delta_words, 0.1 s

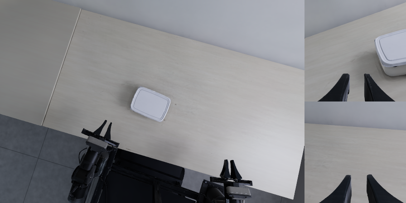R 328 704 -208, 9 31 95, 100 -1 -9, 20. L -198 718 -42, 32 34 88, 86 29 -42, 19. Camera 880, 0 100 8, 100 0 0

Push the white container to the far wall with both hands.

R left 37 down 3 away 30 tipnear 4 ccw 9 tipleft 1 close 20 L right 12 down 10 away 4 tipnear 5 cw 3 close 19
